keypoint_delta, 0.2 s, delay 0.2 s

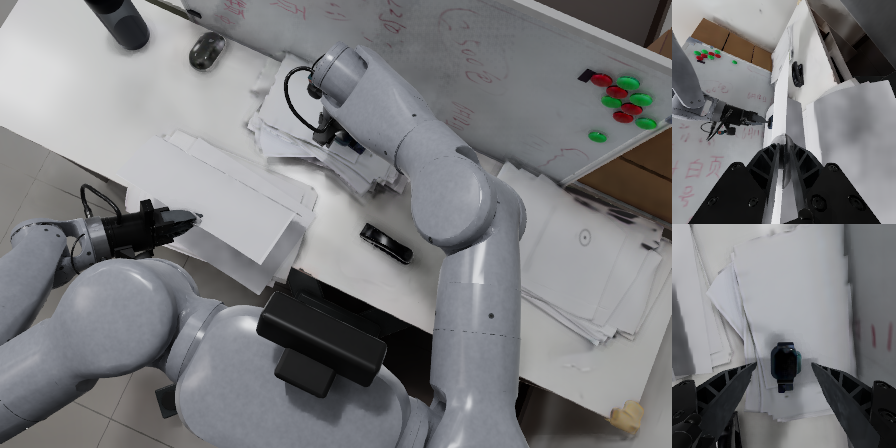R 5 1037 369, -5 100 7, 61 -2 79, 65. L -249 965 175, 86 41 32, -25 87 -43, 9. Camera 1148, 0 99 16, 100 0 0

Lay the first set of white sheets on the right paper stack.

R515456456510507526509484535 L500500500502492504498508496
